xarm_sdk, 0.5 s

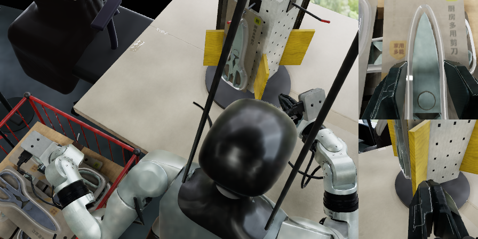R 322 9 170, 54 82 -18, 83 -55 -1, 0. L -49 463 4, -2 64 -76, 100 2 0, 37. Camera -213 -34 870, 44 27 -86, 52 -86 0
right.set_servo_cartesian([321.9, 8.5, 170.4, -177.2, -79.7, 53.7])
right.set_gripper_position(0)
left.set_servo_cartesian([-48.8, 463.0, 4.1, -180.0, -40.1, 91.3])
left.set_gripper_position(386)

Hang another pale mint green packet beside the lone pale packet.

right.set_servo_cartesian([321.9, 8.6, 170.3, -176.9, -79.7, 53.3])
left.set_servo_cartesian([-47.3, 463.6, 26.2, -180.8, -40.3, 91.6])
left.set_gripper_position(0)
